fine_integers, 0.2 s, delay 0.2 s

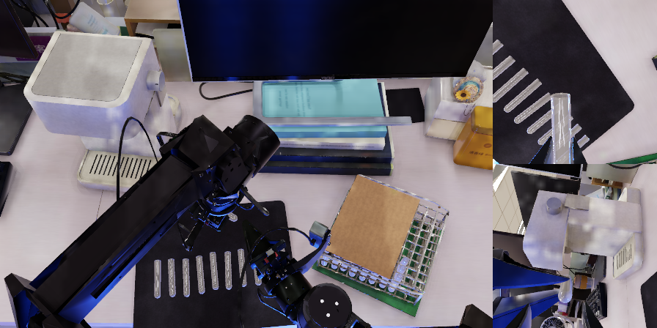R 326 28 173, 83 56 5, 13 -11 -99, 32. L 365 80 180, 27 13 -95, 84 -52 17, 10. Camera 3 -1 866, 54 4 -84, 2 -100 -4
32604,2763,17291,-14589,6280,-9042,3240,36459,7960,17953,26723,15318,4764,1018

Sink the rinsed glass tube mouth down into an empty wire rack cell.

32601,2766,17283,-14592,6279,-9042,3225,36036,8311,17904,26980,15434,4695,436
